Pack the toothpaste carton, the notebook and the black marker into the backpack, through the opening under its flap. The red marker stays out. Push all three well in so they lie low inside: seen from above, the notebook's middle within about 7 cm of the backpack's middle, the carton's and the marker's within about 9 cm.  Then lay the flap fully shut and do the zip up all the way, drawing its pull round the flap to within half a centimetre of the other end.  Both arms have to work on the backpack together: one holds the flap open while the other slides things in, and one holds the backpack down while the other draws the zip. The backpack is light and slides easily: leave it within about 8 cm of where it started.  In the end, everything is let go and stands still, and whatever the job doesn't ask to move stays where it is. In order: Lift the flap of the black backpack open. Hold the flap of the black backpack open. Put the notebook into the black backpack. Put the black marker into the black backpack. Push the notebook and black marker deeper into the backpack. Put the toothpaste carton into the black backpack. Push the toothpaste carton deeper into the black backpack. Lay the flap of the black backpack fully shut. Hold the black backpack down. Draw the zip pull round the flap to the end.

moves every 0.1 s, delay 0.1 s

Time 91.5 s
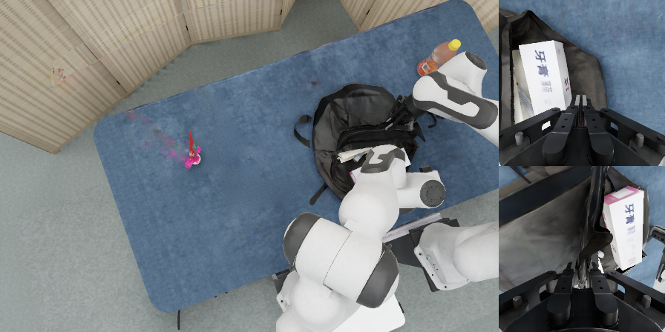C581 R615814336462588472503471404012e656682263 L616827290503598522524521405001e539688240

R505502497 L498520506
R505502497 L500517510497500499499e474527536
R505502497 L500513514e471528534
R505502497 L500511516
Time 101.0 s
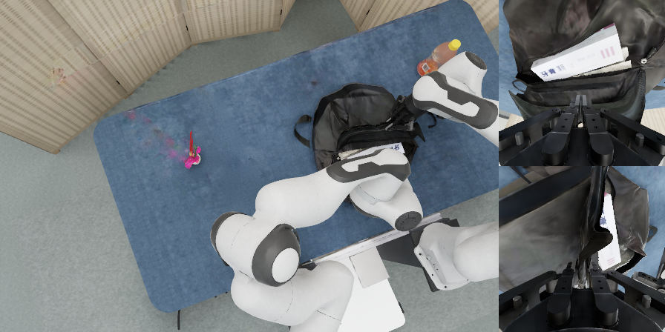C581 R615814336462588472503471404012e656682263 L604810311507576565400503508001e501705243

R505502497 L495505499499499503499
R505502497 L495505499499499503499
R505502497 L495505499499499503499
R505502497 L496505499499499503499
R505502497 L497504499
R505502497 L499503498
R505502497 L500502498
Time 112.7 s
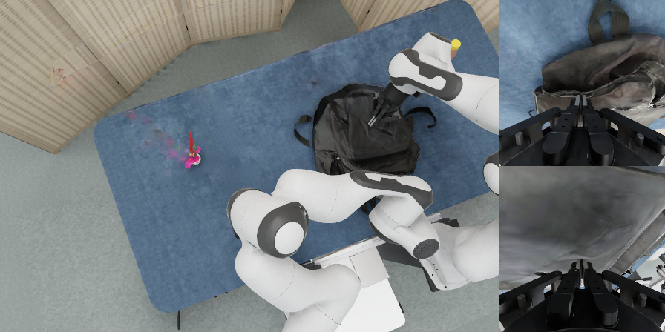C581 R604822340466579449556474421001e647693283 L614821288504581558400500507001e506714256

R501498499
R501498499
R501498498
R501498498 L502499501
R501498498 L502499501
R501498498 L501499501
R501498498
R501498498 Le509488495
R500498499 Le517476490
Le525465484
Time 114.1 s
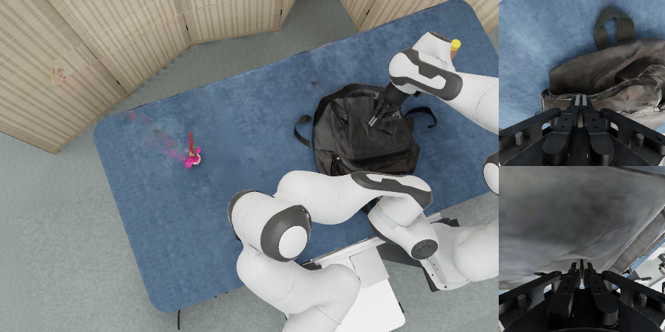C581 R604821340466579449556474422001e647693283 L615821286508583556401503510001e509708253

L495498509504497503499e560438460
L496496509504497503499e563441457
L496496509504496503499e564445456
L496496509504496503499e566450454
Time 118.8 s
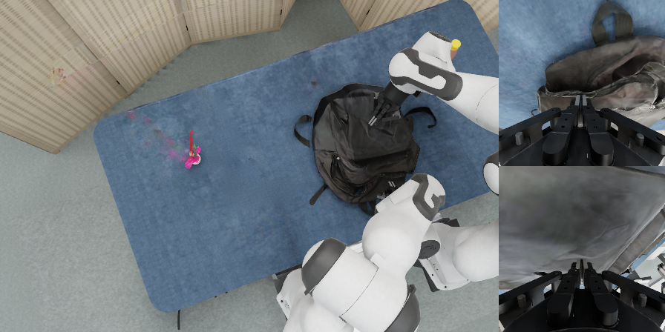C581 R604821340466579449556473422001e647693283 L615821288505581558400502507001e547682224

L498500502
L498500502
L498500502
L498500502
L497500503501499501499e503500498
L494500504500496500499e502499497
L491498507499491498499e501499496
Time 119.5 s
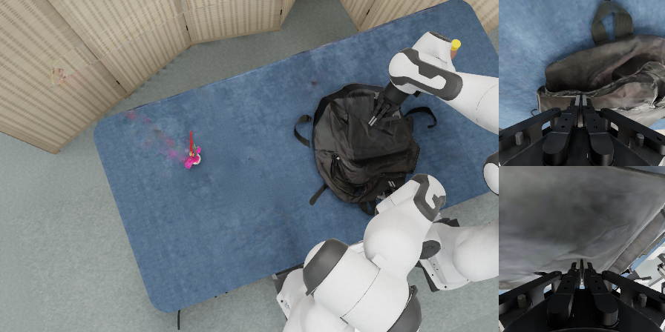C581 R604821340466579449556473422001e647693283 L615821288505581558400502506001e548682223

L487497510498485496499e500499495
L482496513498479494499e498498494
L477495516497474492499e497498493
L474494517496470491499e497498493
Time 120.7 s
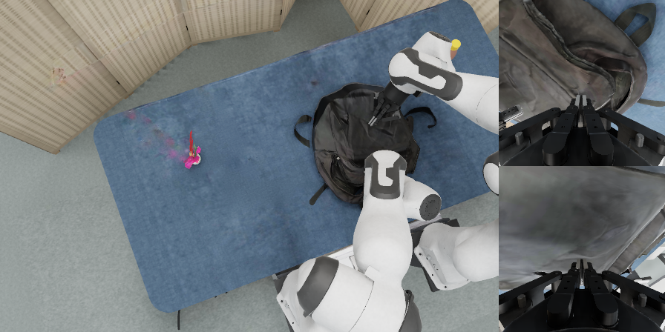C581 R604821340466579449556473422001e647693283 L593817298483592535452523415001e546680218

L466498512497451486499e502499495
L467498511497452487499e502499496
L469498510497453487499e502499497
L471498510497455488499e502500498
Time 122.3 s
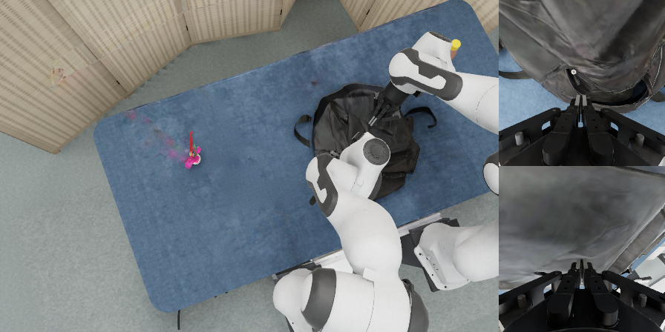C581 R604821340466579449556473422001e647693283 L573820302495600504574506433001e548680217

L498493506
L497493506
L498494505
L498495504
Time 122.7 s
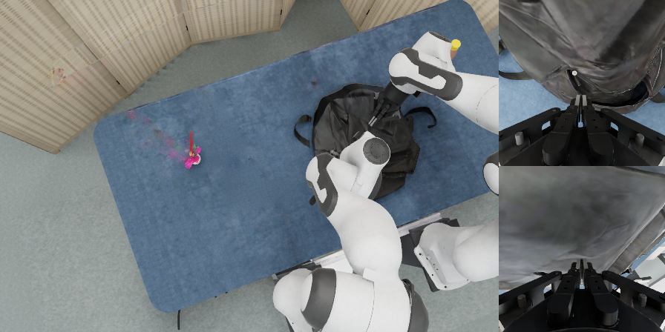C581 R604821340466579449556473422001e647693283 L572819302495600505574507433001e548680217

L498495503
L498495503
L498495503
L498495503
L498495503
L498495502
L498496501
L499497499
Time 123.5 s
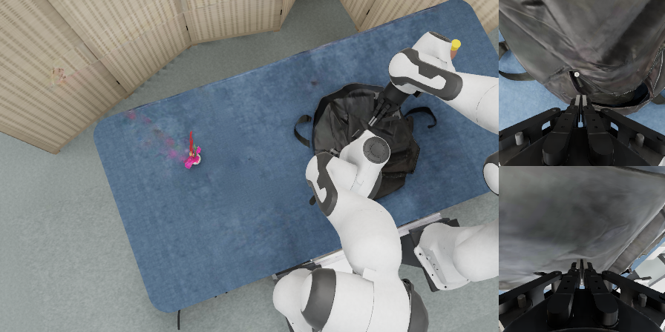C581 R604821340466579449556473422001e647693283 L572818304495600505574507433001e548680217

L499498499
L499498498
L499498498
L499498498
L498498498
L498498498
L499498499
L499498499
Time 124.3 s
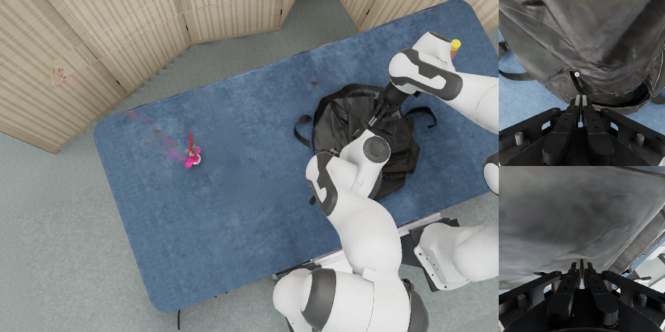C581 R604821340466579449556473422001e647693283 L572818303495600505574507433001e548680217

L499498499
L499498499
R500502499 L498502499500501501521
R500504499 L497506500500501501521
R500506499 L497510501500500500520
R500508500 L496513501500500500509
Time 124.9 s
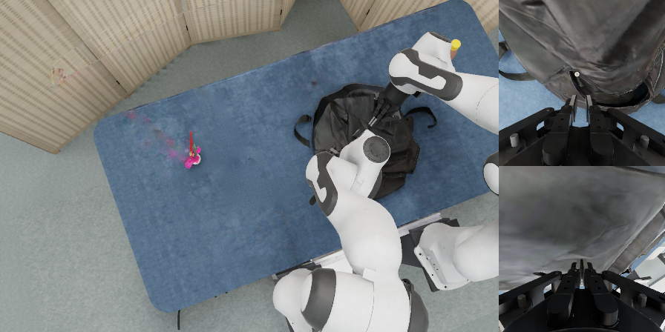C581 R604821340466579449556473422001e647693283 L572819303495600505574507433022e548680217

R500510501 L496516502
R499511502 L497518503
R499513503 L498518504
R498514504 L498518504
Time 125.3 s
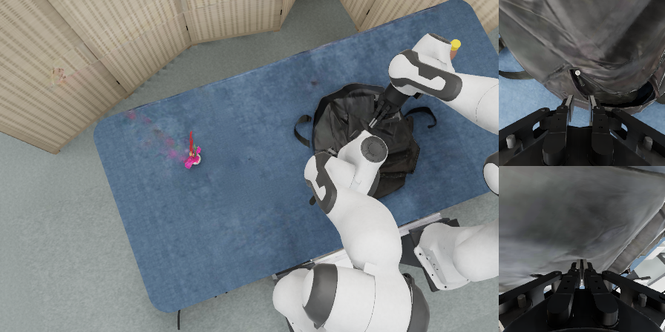C581 R605822339466579448556472422001e647693283 L571822303494600504574507433022e549681220

R498515505 L498514504
R498517505 L499510504
R497520505 L499506504
R497522505 L500503504
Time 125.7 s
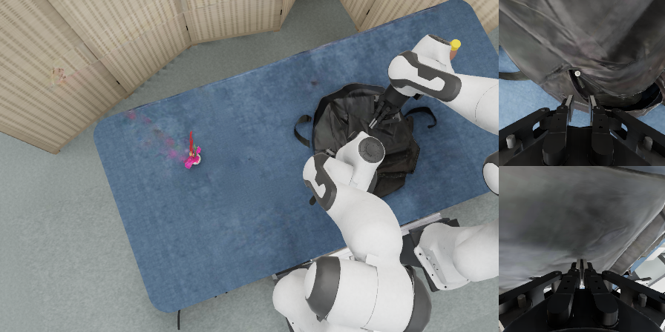C581 R605823339467579448555472422001e646693283 L571825303494600503574506433022e550681222

R497525505 L500502504
R497530505 L500502504
R497534505 L500502504
R497538505 L500502504
R497541505 L500502503
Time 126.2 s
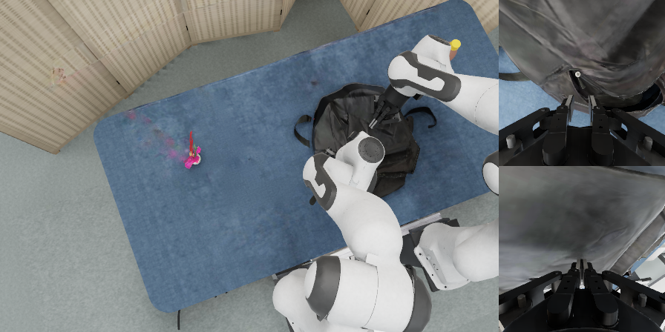C581 R605823339467579448556472422001e646694284 L571825304495600504574507433022e551682223

R497544505 L499503501
R497546505 L499502500
R497549505
R497552505
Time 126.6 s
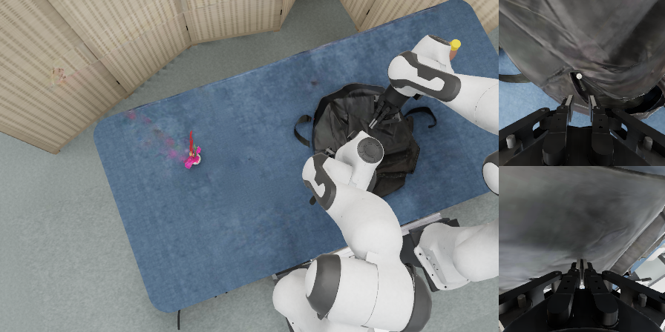C581 R605823339467579448556472422001e646694284 L571826304495600505574507433022e551682223

R497555505
R497555505
R497555505
R497555505
R497555505
R497555505
R497555505
R497555505
R497555505
R497555505 L501504499
R497555505 L500507500
R497555505 L500510499
R497555505 L499512499
R497555505 L499512499
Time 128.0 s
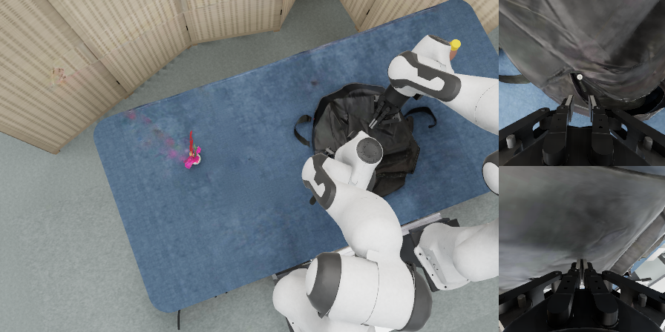C581 R605823339466579448556473422001e646694284 L570827305495600505574507433022e551682225

R497555505 L500511499
R497555505 L500510499
R497555505 L500509499
R497555505 L500509499
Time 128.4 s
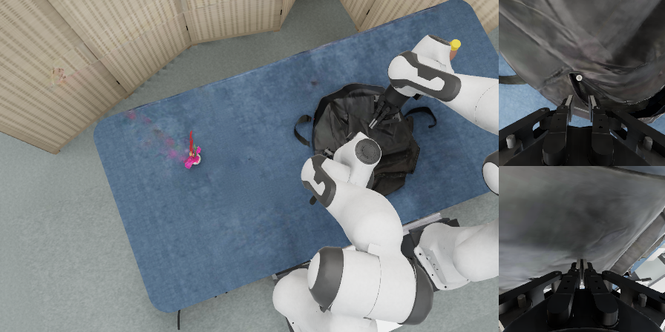C581 R605823339466579448556473422001e646694284 L570830304495600505574507433022e552683227

R497555505 L501509499
R497555505 L501507499
R497555505 L501505499
R497555505 L501503500
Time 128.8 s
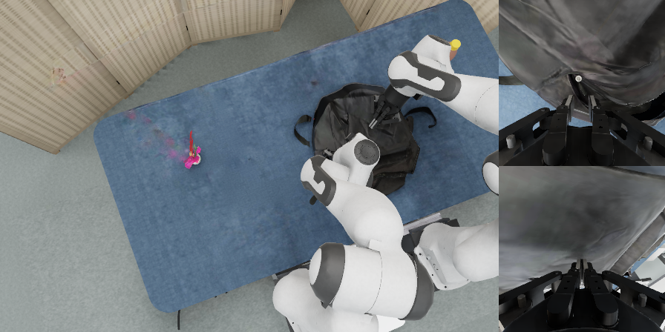C581 R605823339466579448556473422001e646694284 L570832304495600505574507433022e553684228

R497555505 L501502500
R497555505
R497555505
R497555505
R497555505
R497555505 L502501502
R497555505 L504501503
R497555505 L505501505
R497555505 L506500507
R497555505 L505500509500501501495
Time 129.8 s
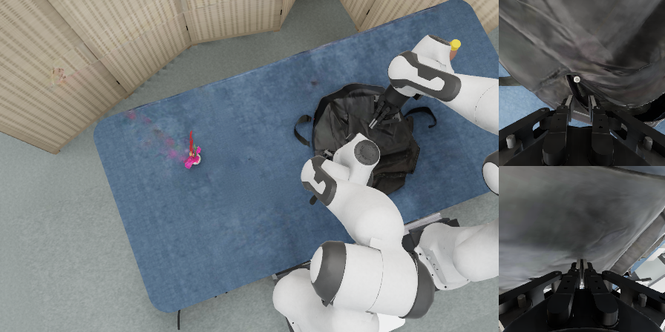C581 R605823339466579448556473422001e646694284 L571832304495600505574507433022e554684229

R497555505 L504500510500500501495
R497555505 L502500511500500501495
R497555505 L501500511
R497555505 L501499511
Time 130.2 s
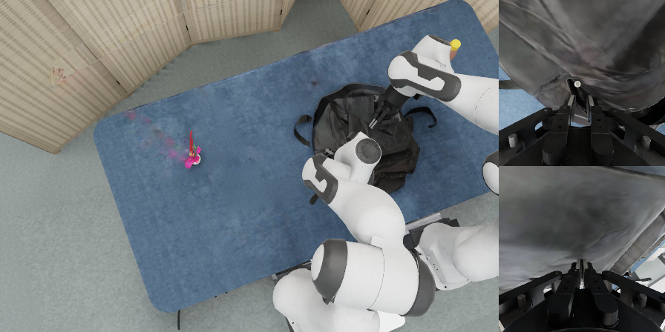C581 R605823339466579448556473422001e646694284 L571832306495600505574507433017e554684230

R497555505 L501499510
R497555505 L501499509
R497555505 L501499509
R497555505 L501499509
R497555505 L501499509
R497555505 L501499509
R497555505 L501499509
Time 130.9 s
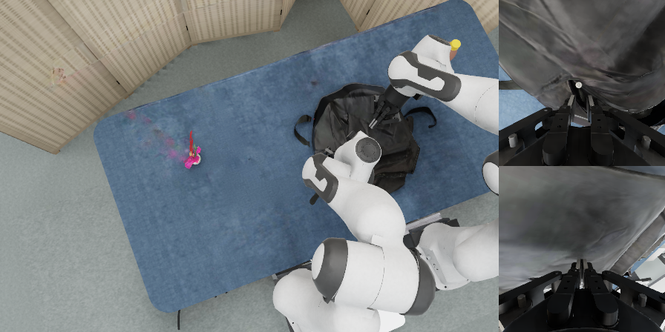C581 R605823339466579448556473422001e646694284 L571832306495600505574507433017e554684230

R497555505 L501499508
R497555505 L501499508
R497555505 L500498509
R497555505 L499497510
R497555505 L499497510
R497555505 L499497510
R497555505 L499497508
R497555505 L500497506
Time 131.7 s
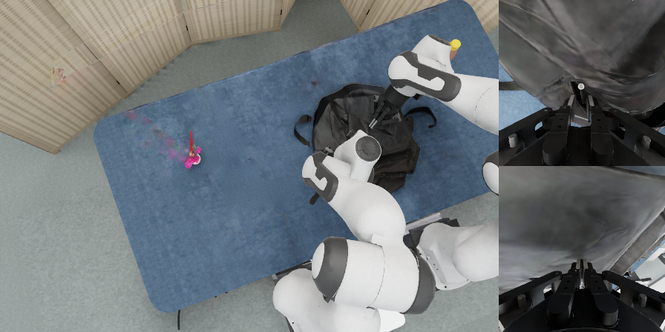C581 R605823339466579448556473422001e646694284 L571832307495600505574507433017e555685231

R497555505 L500497505
R497555505 L500498503
R497555505 L501498503
R497555505 L501498503
R497555505 L501498503
R497555505 L501498503
R497555505 L500498503
R497555505 L501498503
R497555505 L501498502
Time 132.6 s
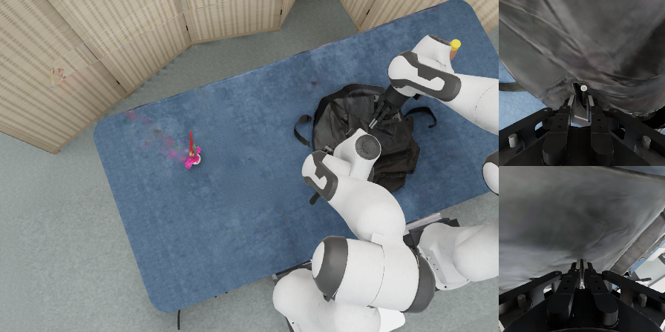C581 R605823339466579448556473422001e646694284 L571832308495600505574507433017e555685231

R497555505 L501498501
R497555505 L501498501
R497555505 L501498501
R497555505 L502498499500501500490
R497555505 L503499497500501500490
R497555505 L503499497500500500484
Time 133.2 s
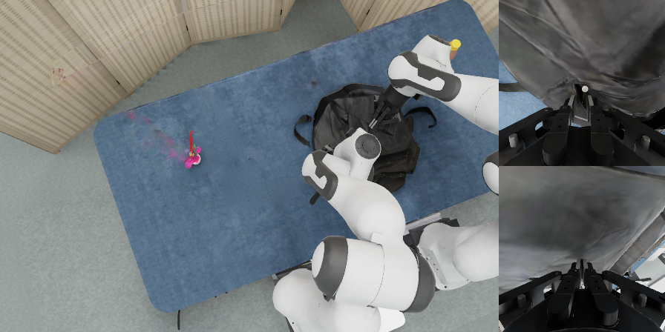C581 R605823339466579449556473422001e646694284 L571832309495600505574507433008e555685231

R497555505 L501500496500500500492
R497555505 L501500497500500500493
R497555505 L500500497500500500493
R497555505 L500500497
R497555505 L500500497
R497555505 L500500497
R497555505 L500500497
R497555505 L500500497
R497555505 L500500497
R497555505 L500500497
R497555505 L500500497
R497555505 L500499497
R497555505 L500499497
R497555505 L500499497
R497555505 L500500497
R497555505 L500500497
R497555505 L501499493499501500494
R497555505 L501499489499502500494
R497555505 L501499485498504500494
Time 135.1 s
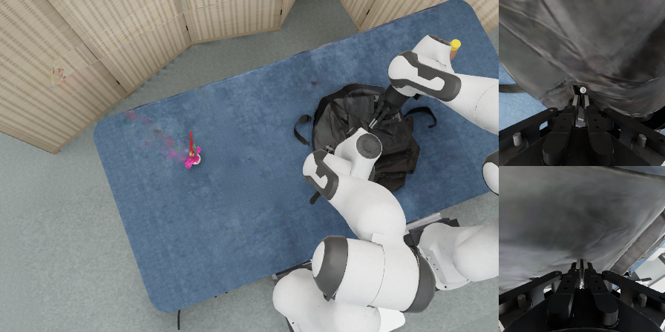C581 R605823339466579449556473422001e646694284 L571832308495600505573507433007e555685231

R497555505 L502498482498505500494
R497555505 L502498478497505500494
R497555505 L503498474497505500494
R497555505 L503498470496504500494
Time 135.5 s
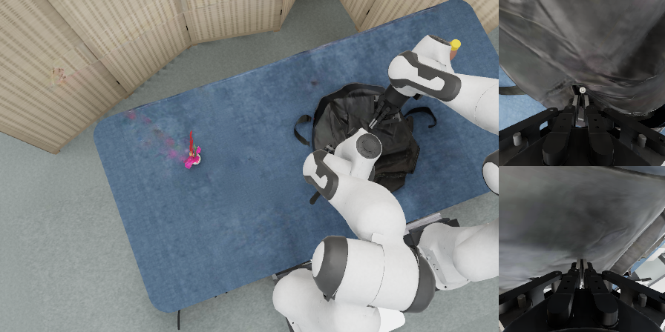C581 R605823339466579449556473422001e646694284 L571832308495600505571507430007e555685231

R497555505 L504497466495503501494
R497555505 L504497463494502501494
R497555505 L504497462494502502494
R497555505 L504497462494501502494
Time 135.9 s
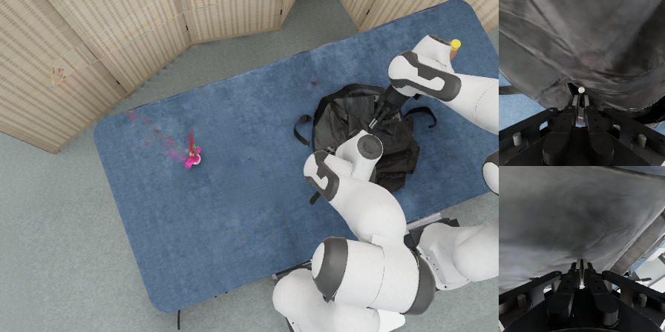C581 R605823339466579449556473422001e646694284 L572832306494600502570506429007e554684230

R497555505 L505497463494500502494
R497555505 L505497463494497502494
R497555505 L506497464494495502494
R497555505 L506497464494494502494
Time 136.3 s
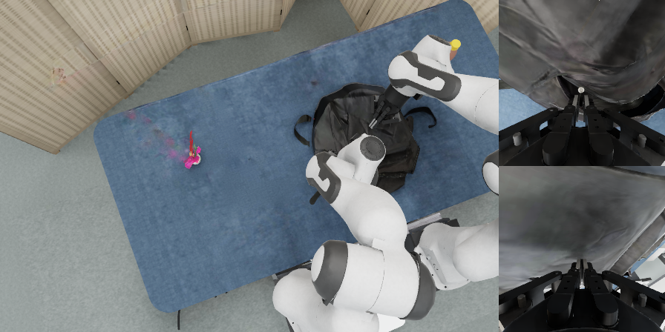C581 R605823339466579449556473422001e646694284 L573832301493600498571504429007e554684229

R497555505 L506497465494493502494
R497555505 L507497465494492501494
R497555505 L507497466494492501494
R497555505 L508497466494491501494
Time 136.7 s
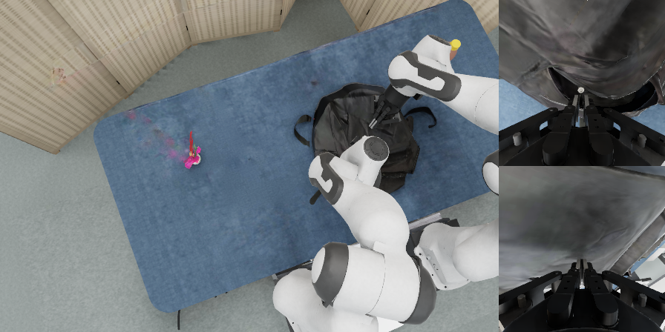C581 R605823339466579449556473422001e646694284 L574832297491599494575502434007e554683227

R497555505 L509497466494490500494
R497555505 L511497467493489500494
R497555505 L512497468493488500494
R497555505 L514497470493487500494
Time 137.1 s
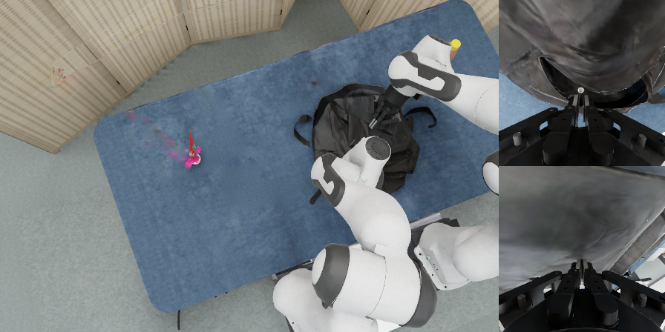C581 R605823339466579449556473422001e646694284 L575831293491599488581500441007e554683226

R497555505 L515497472493486500494
R497555505 L516497474493485499494
R497555505 L516497477493484499494
R497555505 L516497479494483499494
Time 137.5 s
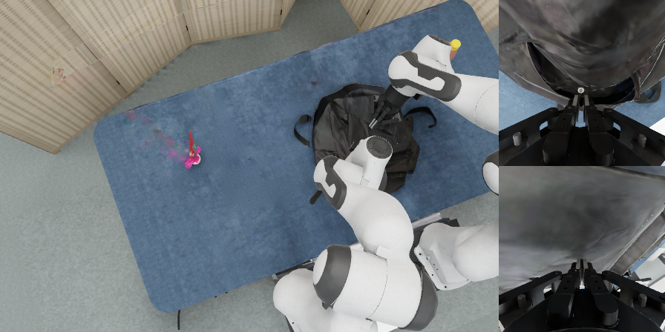C581 R605823339466579449556473422001e646694284 L578831288494598481588496452007e554683226

R497555505 L517497481494482499494
R497555505 L518497483494481499494
R497555505 L518497485495481499494
R497555505 L518498487495482499494
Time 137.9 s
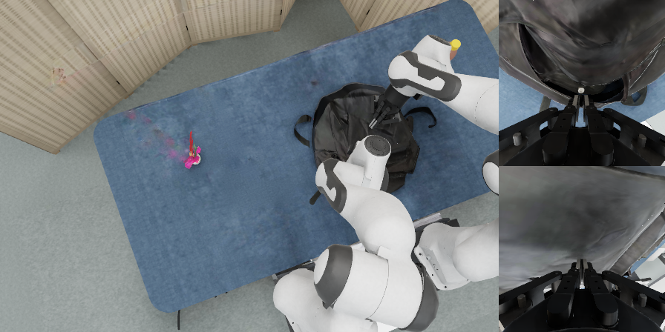C581 R605823339466579449556473422001e646694284 L581831285499597476595494469007e555683226

R497555505 L519498489495482499494
R497555505 L519498490495482498494
R497555505 L519498491495481498494
R497555505 L519498492496481499494
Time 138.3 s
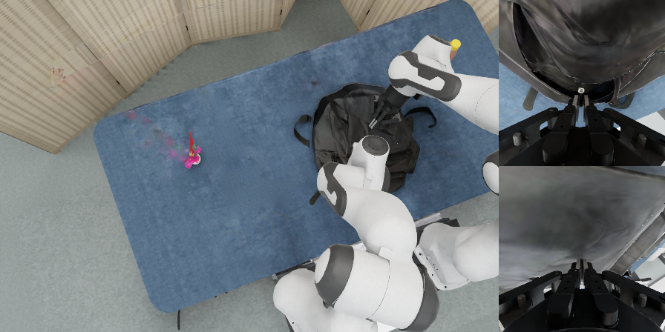C581 R605823339466579449556473422001e646694284 L585831283505596473599491486007e555683226

R497555505 L519498493496481499494
R497555505 L520498494496481499494
R497555505 L520498496496480499494
R497555505 L520498497497480500494
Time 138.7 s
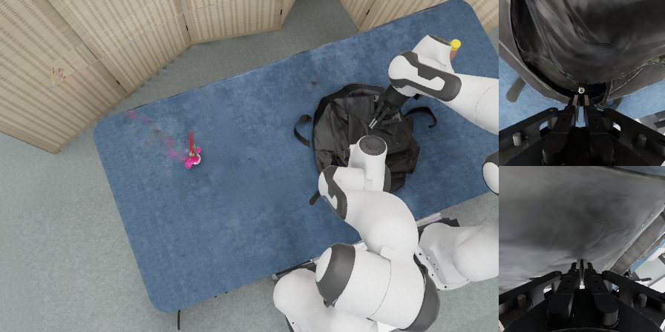C581 R605823339466579449556473422001e646694284 L588831282511595472599490504007e556683226

R497555505 L520498498497480500494
R497555505 L520498499498480500494
R497555505 L520498499499481500494
R497555505 L520498500499482500494
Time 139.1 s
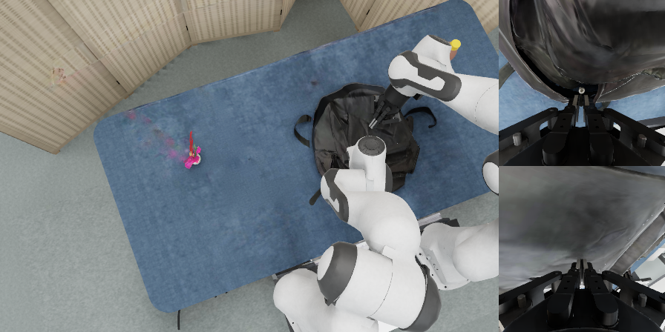C581 R605823339466579449556473422001e646694284 L592831282516595472597491523007e556683226

R497555505 L519498501500482500494
R497555505 L519498502500482499494
R497555505 L518498502500482499494
R497555505 L518498503500483500494
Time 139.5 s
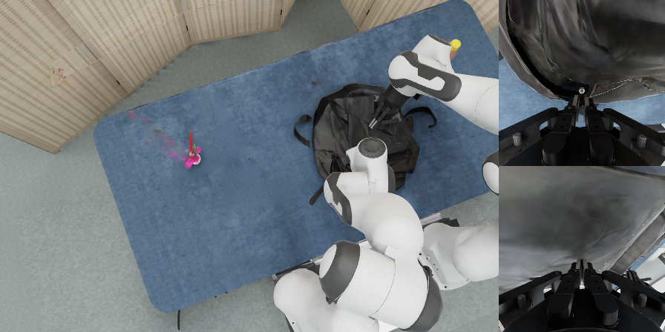C581 R605823339466579449556473422001e646694284 L597831282521594475592490539007e557683226

R497555505 L517498504501483500494
R497555505 L517499504501483500494
R497555505 L518499504501483500494
R497555505 L517499504501484501494
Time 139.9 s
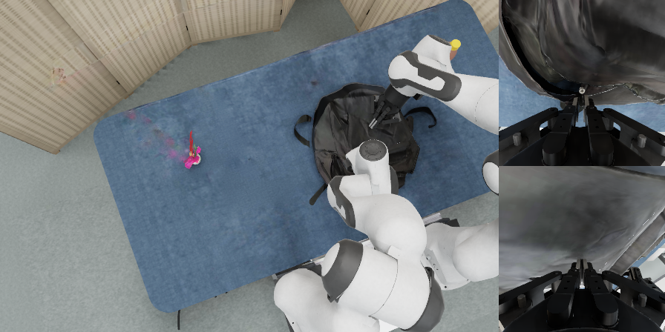C581 R605823339466579449556473422001e646694284 L601831284524595478585491553007e558684226

R497555505 L516499505501486501494
R497555505 L516499505501487502494
R497555505 L516499506502489502494
R497555505 L517499506502489502494
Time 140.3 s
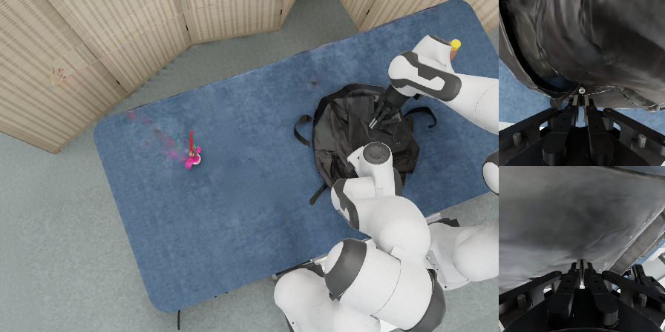C581 R605823339466579449556473422001e646694284 L603831285524595482578492562007e559684226

R497555505 L518499507502490503494
R497555505 L518499507502490503494
R497555505 L518499507502491503494
R497555505 L518499507502492504494
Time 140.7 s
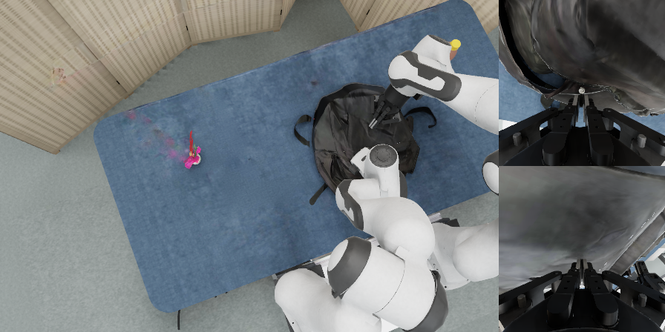C581 R605823339466579449556473422001e646694284 L607832287523596486572492569007e561684226

R497555505 L518499506502494505494
R497555505 L517499506503496506494
R497555505 L517500505504497507494
R497555505 L517500504505499507494
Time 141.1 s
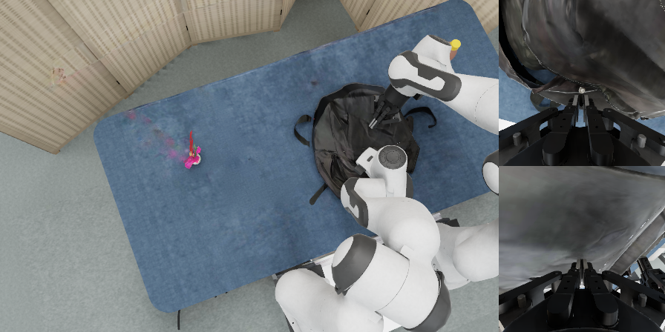C581 R605823339466579449556473422001e646694284 L611832289520597490568494573007e563685227

R497555505 L517500503505499507494
R497555505 L518500501504501506494
R497555505 L518500500503502505494
R497555505 L518499498503503504494
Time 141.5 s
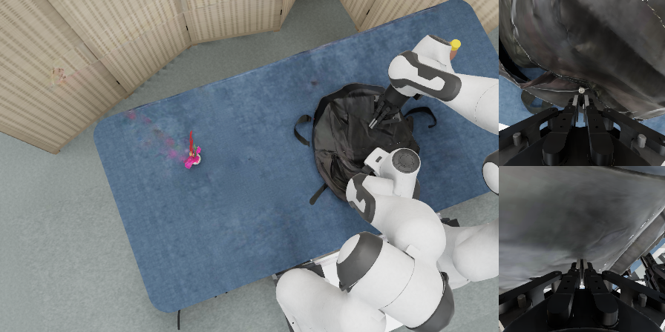C581 R605823339466579449556473422001e646694284 L614832290515599494569494572007e565686228

R497555505 L518499497502504504494
R497555505 L516499496502504504494
R497555505 L514499495502504504494
R497555505 L511499496502503503494
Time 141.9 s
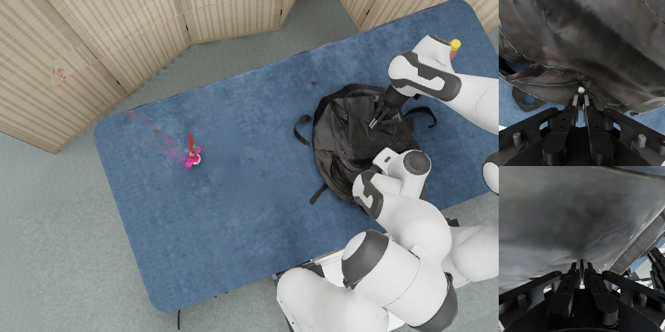C581 R605823339466579449556473422001e646694284 L619833290512599496572494569007e567686228

R497555505 L509499496502503503494
R497555505 L508499495502504503494
R497555505 L507499495502504504494
R497555505 L505499496502502503494
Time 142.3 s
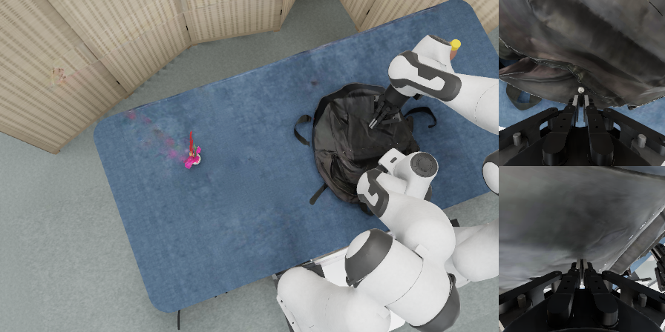C581 R605823339466579449556473422001e646694284 L622833290511599497575494566007e569687228

R497555505 L503499496501501503494
R497555505 L501499496
R497555505 L500499496
R497555505 L500499496
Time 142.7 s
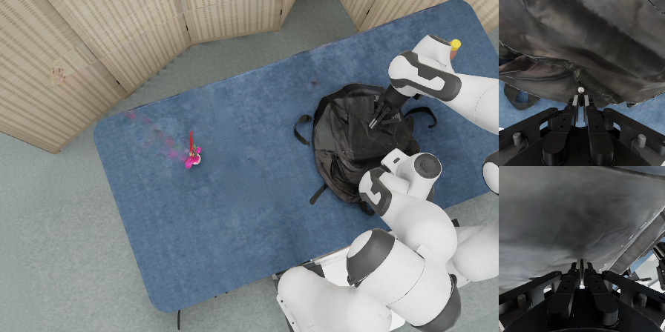C581 R605823339466579449556473422001e646694284 L622833290510599497575494565007e569687228

R497555505 L500499496
R497555505 L500498496
R497555505 L500498496
R497555505 L500498496
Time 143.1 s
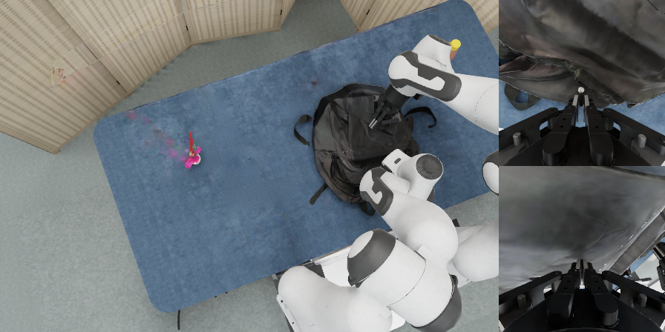C581 R605823339466579449556473422001e646694284 L622833290509600498575495565007e570687228

R497555505 L500498496
R497555505 L500499498500500500514
R497555505 L500500500500500500511
R497555505 L500498500500500500511
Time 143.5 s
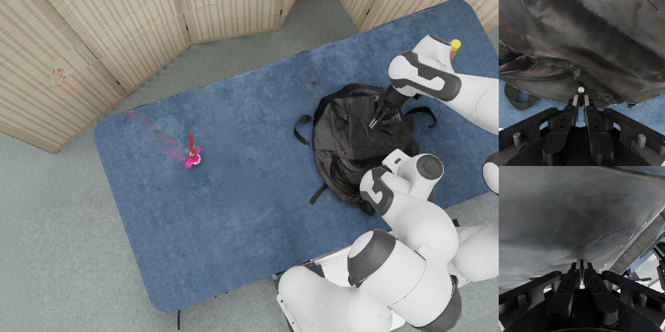C581 R605823339466579449556473422001e646694284 L623833290509600499575494565016e570687228

R497555505 L499498499
R497555505 L498491498
R497555505 L497484498
R497555505 L496478497
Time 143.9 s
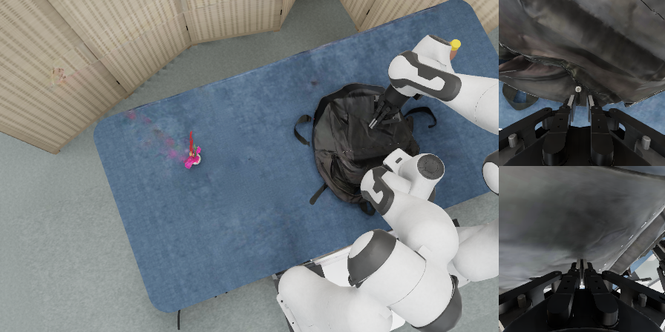C581 R605823339466579449556473422001e646694284 L623832290509600499576494565018e569687227

R497555505 L494473497
R497555505 L485478496501501501482
R497555505 L476485496503503501482
R497555505 L467492494504503502484
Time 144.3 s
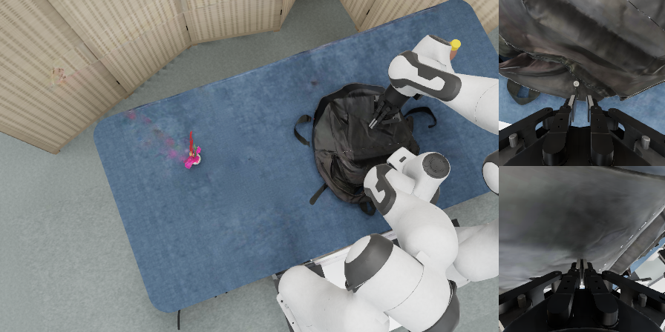C581 R605823339466579448556473422001e646694284 L623827290508600499577494564002e567685225

R497555505 L462498492504503502500
R497555505 L464500492504503501500
R497555505 L467500493505503501500
R497555505 L475501494504503500499
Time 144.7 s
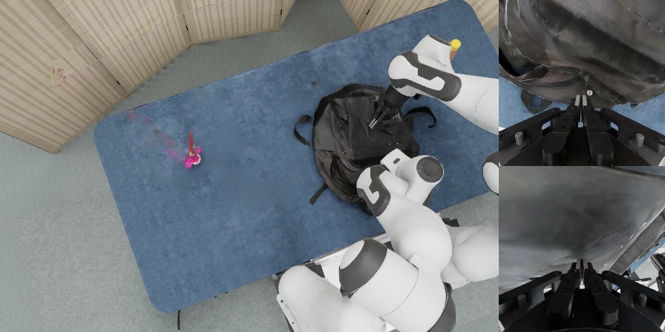C581 R605823339466579448556473422001e646694284 L616829289505600502579495562001e565684224

R497555505 L482502496503502500499
R497555505 L487504497
R497555505 L489505498
R497555505 L490508499
